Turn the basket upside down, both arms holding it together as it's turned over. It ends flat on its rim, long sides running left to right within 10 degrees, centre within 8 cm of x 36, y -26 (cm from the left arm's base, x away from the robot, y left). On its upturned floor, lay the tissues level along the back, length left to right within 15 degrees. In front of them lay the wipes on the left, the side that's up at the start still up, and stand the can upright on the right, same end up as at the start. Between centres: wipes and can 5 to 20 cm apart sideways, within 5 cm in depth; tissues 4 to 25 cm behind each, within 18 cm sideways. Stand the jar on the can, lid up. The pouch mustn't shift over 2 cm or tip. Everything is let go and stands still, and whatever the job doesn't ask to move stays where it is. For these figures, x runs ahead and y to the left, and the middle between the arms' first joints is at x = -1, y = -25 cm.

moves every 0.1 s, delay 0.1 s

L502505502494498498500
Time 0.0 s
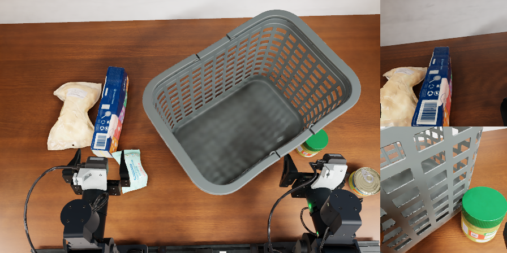C569 R570689305497536593599513498098 L445681306498518598599511500097

L504511503488496495500
L508517501478491491500
L508513498475485489500
L509514492474478489500
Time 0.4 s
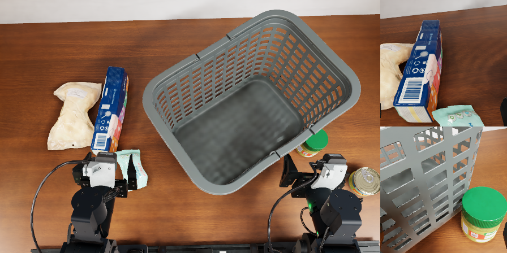C569 R570689305497536593599513498098 L450691306500541591600508497097

L507516487475473489500
L508514485479470490500
L510510487484469489500
L511505490490471490500
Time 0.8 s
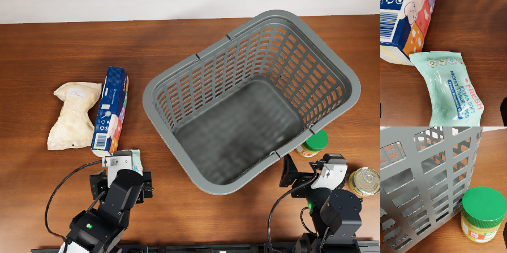C569 R570689305497536593599513498098 L457704296487577563599507513097

L512503491494474491500
L509496499500481492500
L506491505505486493500
L503488508506491495500
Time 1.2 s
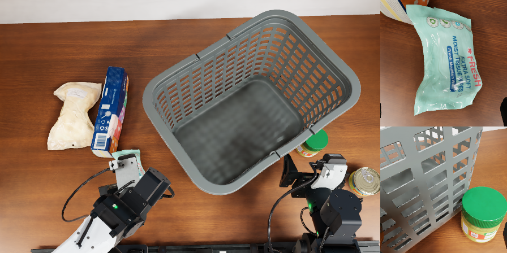C569 R570689305497536593599513498098 L459709292480584551596506529097

L502489508505495498500
L502489508505497499500
L502489508505497499500
L501491506504498500500
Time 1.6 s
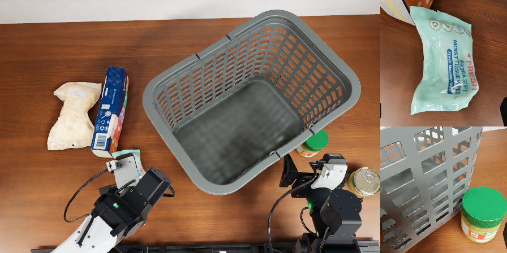C569 R570689305497536593599513498098 L459707293479583552594502533097

L500494503
L500497501
hold
hold
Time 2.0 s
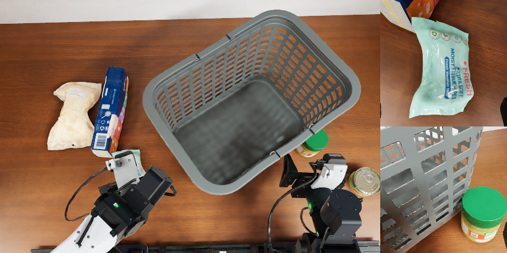C569 R570689305497536593599513498098 L459706294479581554594501535097

hold
hold
L498511507
L495521514500499500500
L490532515
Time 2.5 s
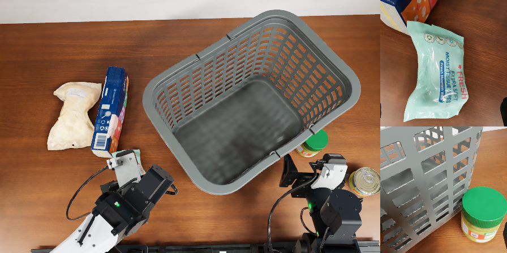C569 R570689305497536593599513498098 L461705298481579558593496536097

L484542509493501504500
L486539505492502504500
L488535502493504503500
L490529498494504502500
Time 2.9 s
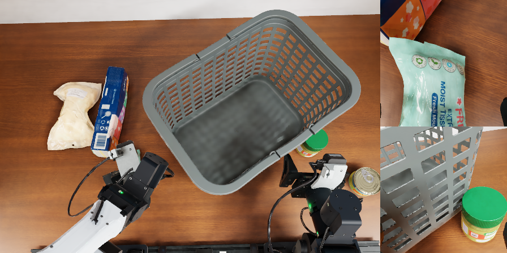C569 R570689305497536593599513498098 L458715305478579557592498538097

L491525495494504502500
L493519492494503502500
L494514491494502501500
L495512491495502500495
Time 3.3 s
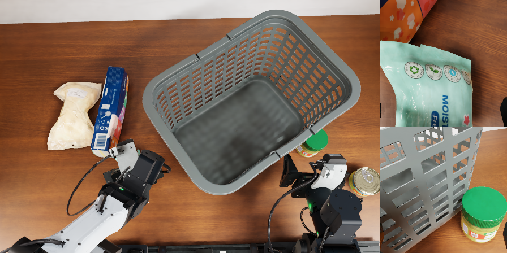C569 R570689305497536593599513498098 L457718306478580556593500537097

L495511491496501500495
L495510491496501500490
L495510491496501500490
L497508493497501500490
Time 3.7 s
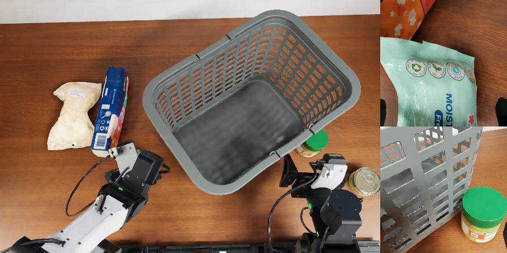C569 R570689305497536593599513498098 L457719305478581555593500536087

L499505496498501500490
L499502498500500500490
L499501499500500500490
L499501499500500500490
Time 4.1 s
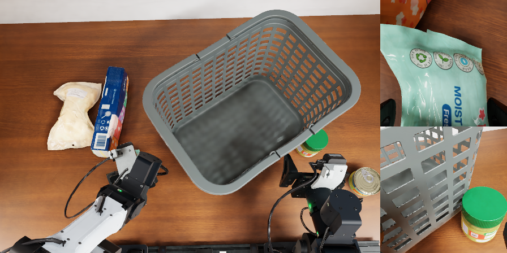C569 R570689305497536593599513498098 L456721304479582554594501535072

L500500500500500500490
L500500500500500500490
L500500500500500500490
L500499501500500500490
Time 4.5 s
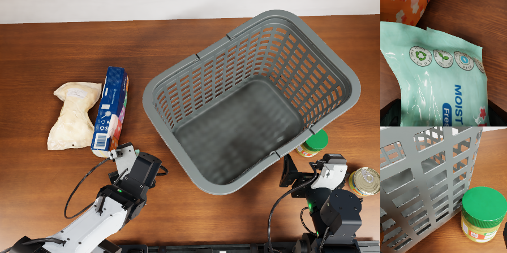C569 R570689305497536593599513498098 L456721303479582553594501535062

L500500501500500500495
L500499501500500500495
L500499500500500500495
L500499501500500500505
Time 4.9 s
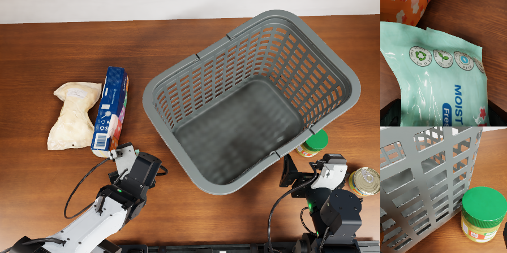C569 R570689305497536593599513498098 L456721304479582553594501535062

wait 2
L501490496500500500490
L503481492
L502470489
L503462492505500497490
L488460488505499495490
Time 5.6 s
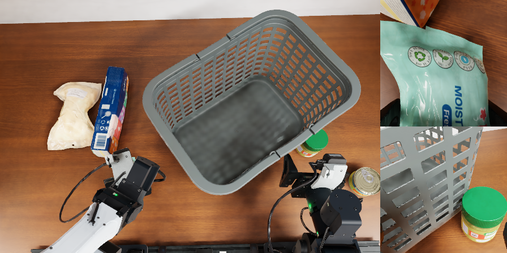C569 R570689305497536593599513498098 L453718297476585548594507535062

L474462483503499495490
L466471488503499496490
L466478496503500498490
L467488503502502500490
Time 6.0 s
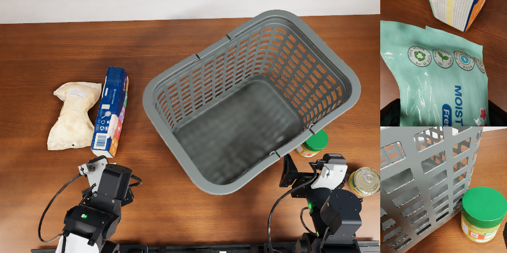C569 R570689305497536593599513498098 L440708290475584548590501544062

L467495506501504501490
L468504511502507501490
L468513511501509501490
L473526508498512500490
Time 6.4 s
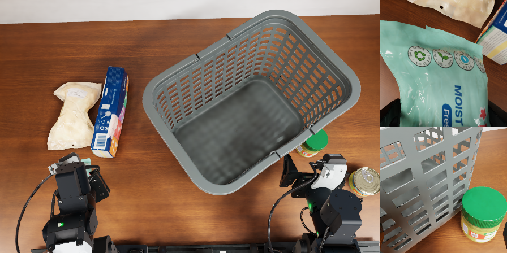C569 R570689305497536593599513498098 L427706292470581550587501550062

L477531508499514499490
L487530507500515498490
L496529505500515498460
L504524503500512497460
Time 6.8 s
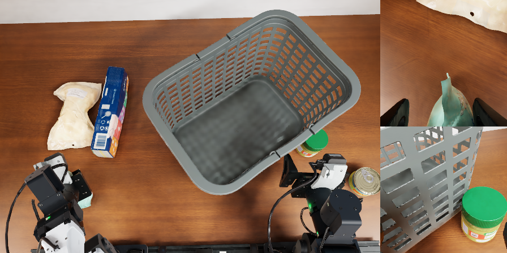C569 R570689305497536593599513498098 L415715295471581552589502546042

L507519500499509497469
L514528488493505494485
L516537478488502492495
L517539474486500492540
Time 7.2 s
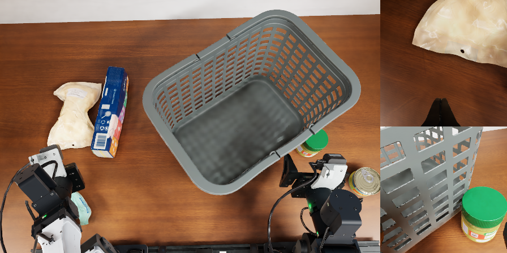C569 R570689305497536593599513498098 L412710303473571564593502537000

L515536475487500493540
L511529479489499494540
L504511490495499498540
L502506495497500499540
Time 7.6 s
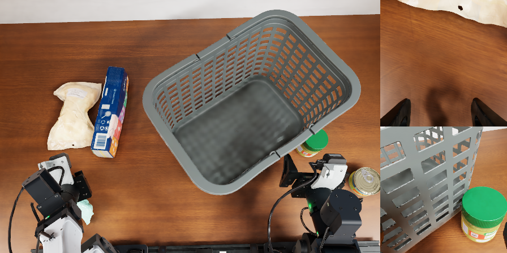C569 R570689305497536593599513498098 L416719296478580555593500537059

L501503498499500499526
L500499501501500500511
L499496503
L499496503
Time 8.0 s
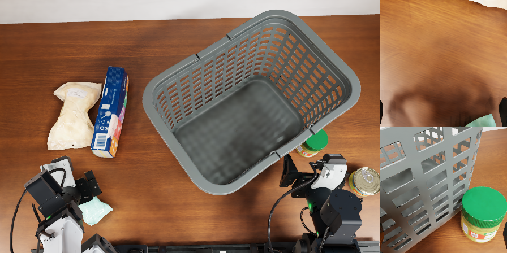C569 R570689305497536593599513498098 L417722295479583552593500537095

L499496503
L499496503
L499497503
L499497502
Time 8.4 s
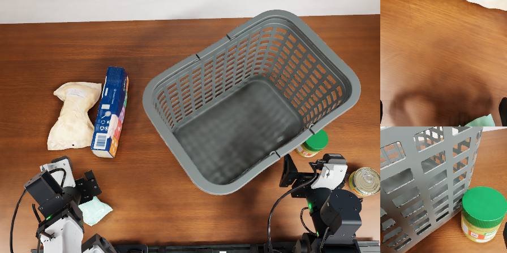C569 R570689305497536593599513498098 L417721295479582553593500537095

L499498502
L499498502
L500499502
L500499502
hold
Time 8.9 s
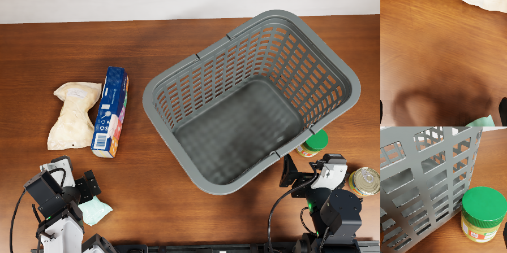C569 R570689305497536593599513498098 L416721295478582553593500537095

hold
hold
R504499502499500498463 L499491501
R507498504499499495463 L499482500
R510495505499499492483 L496471503
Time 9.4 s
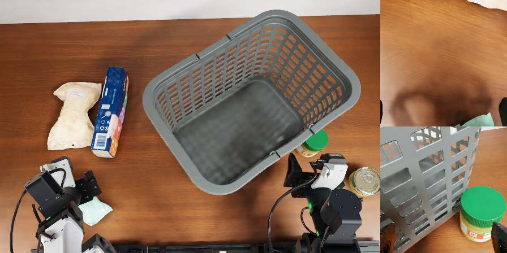C569 R571690305499537593599512496070 L417721294479583552593499538095

R508492506500496491500 L492463508503500503500
R508488506500495490500 L496457509505499502500
R507484507501494490500 L500452508506497501500
R506480508503493490500 L517444513513493497500
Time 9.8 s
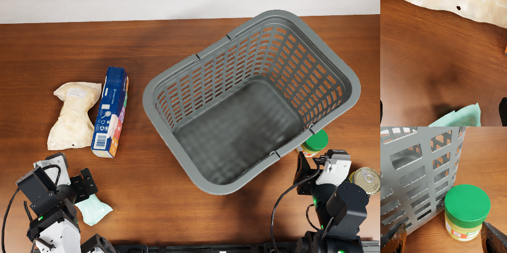C569 R576691306503541591600505495061 L417711294479583552592499538095

R506479508504493489500 L533439517519489493500
R506478507505492488500 L544443515522488488466
R507477507505491488500 L544450511521486483466
R508473508506488485500 L542458506519486480484
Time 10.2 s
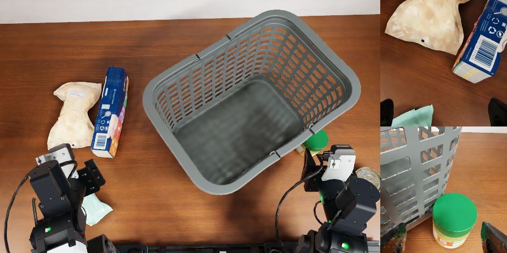C569 R581688308504541591600494498061 L433691299485571569591483538062

R508470509507486482500 L540462504518488479500
R507465510510481477500 L537465501518489479500
R506461509512478473500 L534467500517490479500
R503459507515476469500 L531468498517491478500
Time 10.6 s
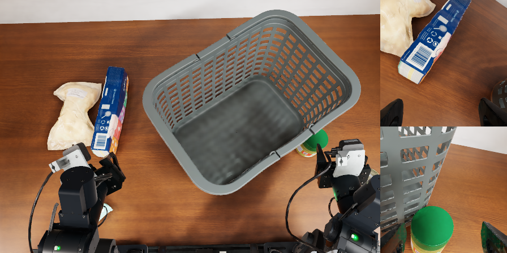C569 R586683310503536593598479505061 L448683300496561579586461534062

R498457505517474467500 L529467498517492478500
R493458503518474466500 L527467497517493477500
R489459501518474465500 L526470495516493477500
R485461498518475465500 L524472493515494476500
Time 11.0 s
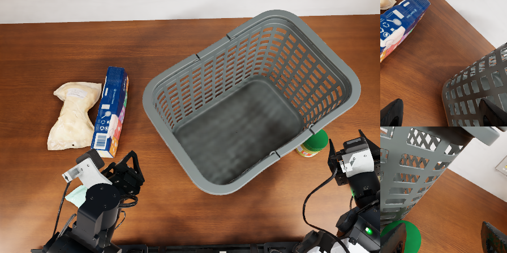C569 R589673312494524597584449518061 L463674299512546588574437523062

R483463496519476465500 L522475491514494476500
R478464493519478465500 L520479489513495476500
R474467491519479465500 L520484487511495477500
R466469488519481464500 L520485483509496476500
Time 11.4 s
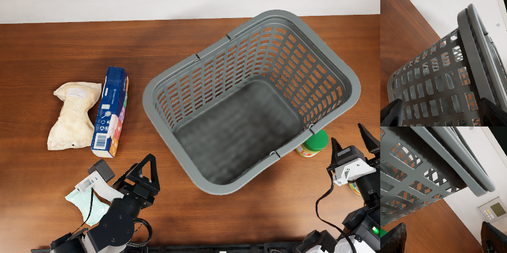C569 R585664312479512597558422522061 L476663295528525593553415507062

R460470485519483463500 L521487481508496476500
R457476482518487466500 L524491477505496477500
R456480480516490469500 L528497473502497480500
R464486480514494476500 L527503474500497484500
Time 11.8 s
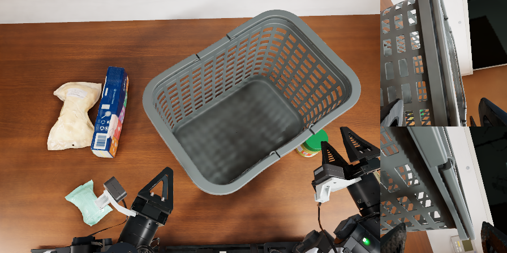C569 R573658307466505594525404514061 L490655286540506591520402498062

R473490482512498480500 L524507477499497489500
R483494485510502485500 L519510482499497495500
R487496487508503488500 L518511485499498499500
R495497493506503492500 L509511491501498504500
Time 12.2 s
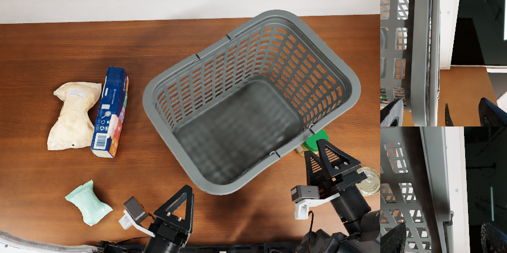C569 R562655300461501592505400504061 L500653277543499591496400501061

R500498498503503495500 L503510496501499506500
R503499500501503498500 L499508499502499507500
R502499500 L499506499501499505500
L500504499501500504500
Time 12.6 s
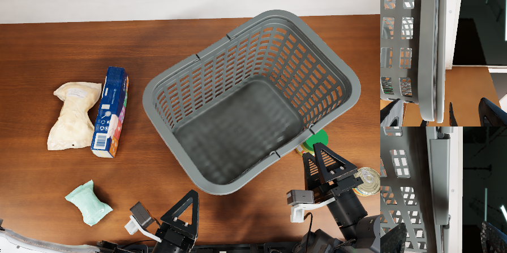C569 R561655299462500593501400501061 L502655276541500591498400501061

L500504499501500504500
L500503499
L500502499
L500502500
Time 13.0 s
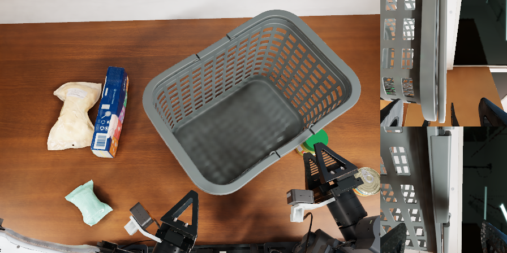C569 R562655299464500593500400500061 L502655276541500591499400501061

hold
hold
hold
hold
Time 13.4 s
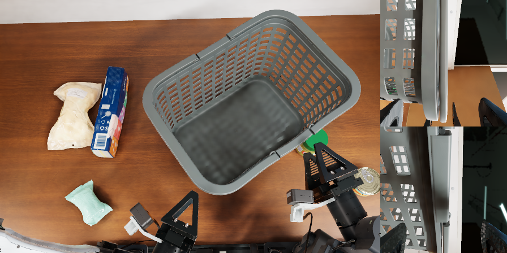C569 R562655299464500593500400500061 L502655276541501591501400500061

R496499507 L506501507
R493499515 L511500514
R495500523 L514500518
R503505529498506501500 L515497517500503498500
R507509527497508501500 L514493513499504496500
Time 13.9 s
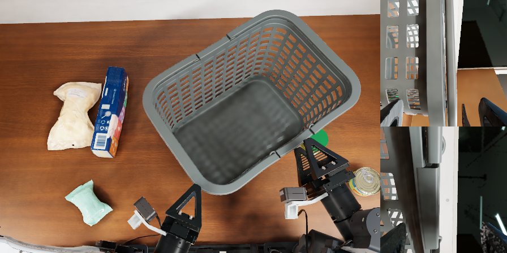C569 R556652302457497590499400497061 L503657280539501592504400500061

R508512523496508501500 L513491509499504496500
R508513515496507501500 L511490505499504495500
R507513510496505501500 L508489503499503495500
R506512507497503501460 L506489502499502495460
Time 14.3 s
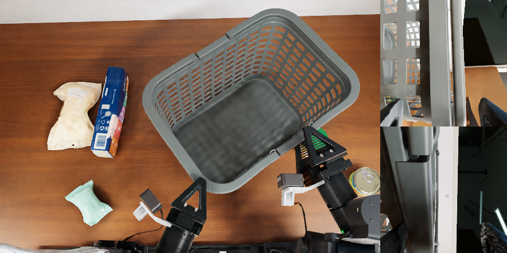C569 R556651307461497592499400497061 L505658283541502591505400500061

R503512506497502501460 L505489502500501495460
R503511505497501501461 L504488502500501495461
R502502503500501500478 L502495502500500499478
R501499502501500501484 L501498502500500500484
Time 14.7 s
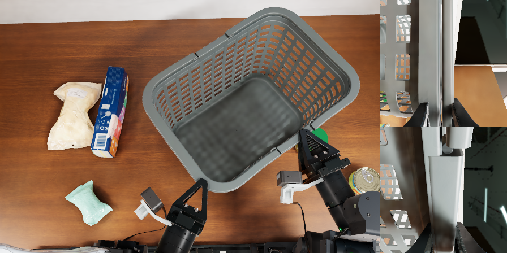C569 R557655308463501593499400500018 L506656283542500591501400500017

R500499501500500501484 L501498501500500500484
R500499500500500501484 L501498500500500500484
L501498500
L501498500
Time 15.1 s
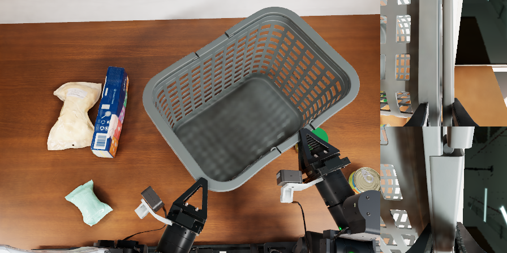C569 R557655308463501593499400500018 L506656283542501591501400500017

hold
hold
hold
hold
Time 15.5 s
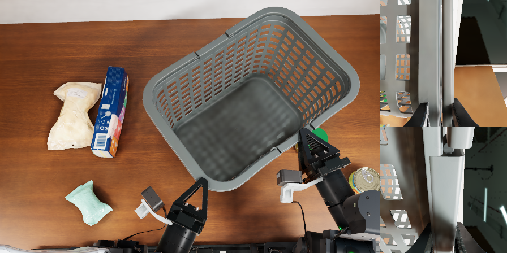C569 R558655309463500593499400500018 L506656283542501591501400500017

R500485500 L501484500500496500490
R500471500 L501470500500492499490
R494460510502500507490 L495451511502488505490
R488454518506500512490 L488439522504485511490
R482457527508502519490 L484434532507486519490
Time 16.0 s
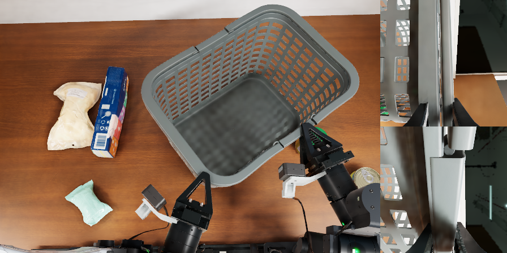C569 R557651312464501593506400504018 L506647286533503595507400501017

R480463532509503523490 L482433538508486523490
R477470532506504526490 L484435538508488526490
R475480531503503528490 L488437536508491529490
R475483527500504529490 L493438532506492530490
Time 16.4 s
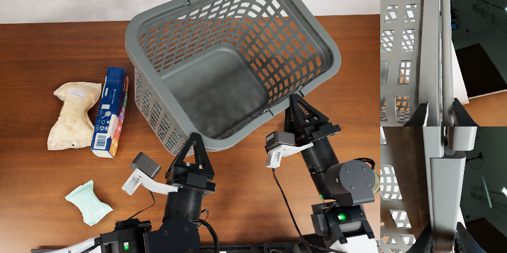C569 R549643324467487594533405498018 L500627299513503599533406498017

R475484524499503530490 L498437529505493531490
R473482521499502530490 L502438525504496531490
R472479521500502529490 L505439522503498531490
R469480519501502529490 L507444519503500531490
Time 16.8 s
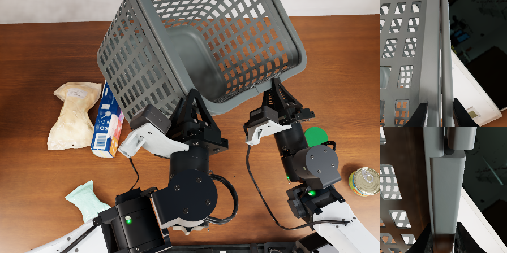C569 R540644333475481595564423501018 L499610310501503600565424502017

R467482519501502530490 L510449518503501531490
R465484518501501530490 L512455516502502532490
R464484517501501530490 L514459515502502532490
R462485516501501530490 L516465513501503532490
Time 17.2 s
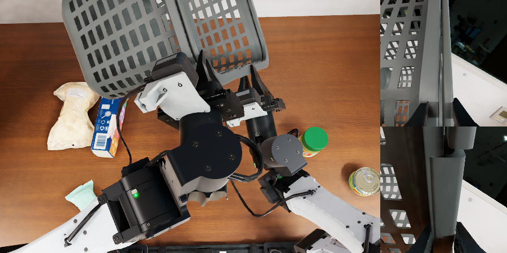C569 R528643340483475595587451503018 L502597318497503600588452505017

R461486514501501530490 L517470511501503532490
R460486512501501531490 L518476509501503532490
R460486511501501531490 L519480508500503532490
R459486509500501531490 L520486507500502533490
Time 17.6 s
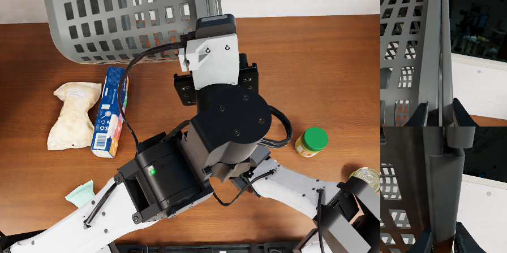C569 R513642345494471595599490504018 L507589325494504600599491506017

R460486508500501531490 L520490506500502533490
R461484506500501531490 L520495504500502533490
R460482504500501532490 L520497503500501534490
R460478502499500532490 L518499501499501534490
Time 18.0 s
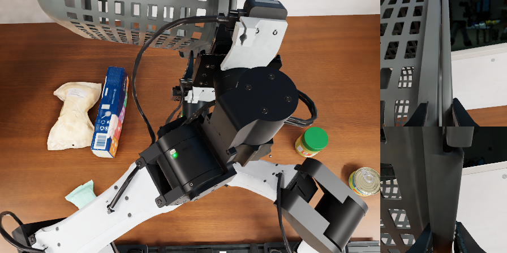C569 R501641348503471596598521503018 L512588328494503600597523505017

R460474500499499532490 L517501500499501534490
R460469498499499532490 L516501498499500534490
R461465497500499533490 L516502496499500534490
R465458495501499533490 L516502495500500535490
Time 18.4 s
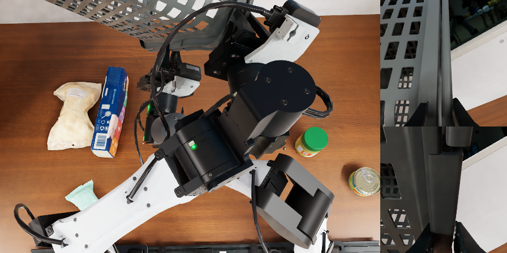C569 R488636349514477596584554501018 L517590331493504600583556503017

R468455494501499533490 L516502494500500535490
R474451494501499533490 L516501493500500535490
R479449494501499533490 L518503493500500535490
R486452495501499529490 L518502493500501531490
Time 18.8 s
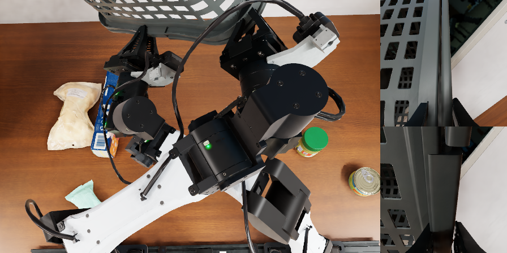C569 R478622349522483596559580500018 L521590331493501600558582503017

R491456495502500526490 L516502492500501528490
R494465495502500520490 L513502493500501522490
R494471495502499515490 L509501494500500517490
R494482495501498509490 L505501495500499511490
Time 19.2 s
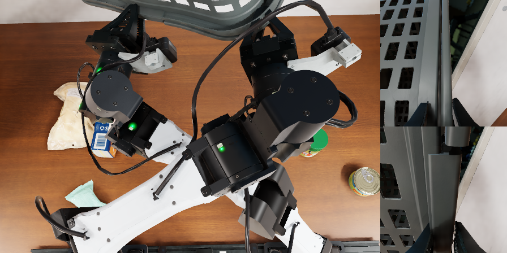C569 R476610350528489595536593500018 L525590330495499600534594502017

R494489495501497505490 L502500495500499506490
R494492495501497501490 L500498495
R493493495501497499490 L499496494
R493493495501497499490 L498495494
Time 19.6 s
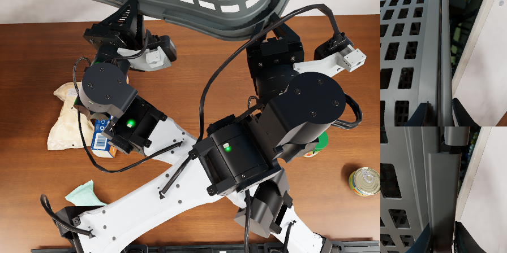C569 R476608349530491595530595500018 L527591330494500600528596502017

R493493495501497498490 L498495494
R494495497501497498490 L498496495
R495497499500498497490 L498497496
R496498500500498497490 L498497497
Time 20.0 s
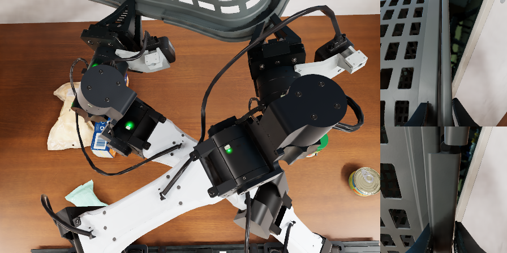C569 R475607348529490595528596501018 L527591329493499600526597502017

R496499501500498497490 L499498497
R497500501500498497490 L499498498
R497500501500498497490 L499498498
R497500501500498497490 L499498498
R497500501500498497490 L499498498
R498500502500499497490 L499498498
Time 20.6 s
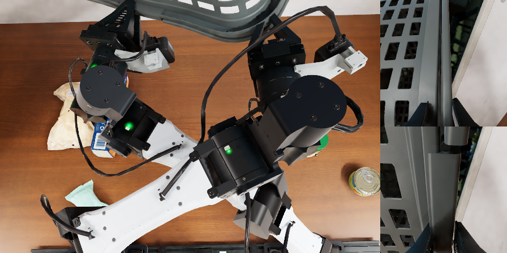C569 R475607348528490595528596501018 L526591329493499600526597503017

R498500502 L500498499
R498500502 L500498499
R498500502
R498500502
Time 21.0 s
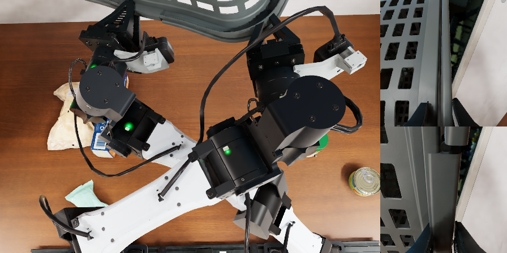C569 R475607348528491595529596501018 L526591329493499600526596503017

R498500502
R498500502
R498500501
R498500501 L502501500
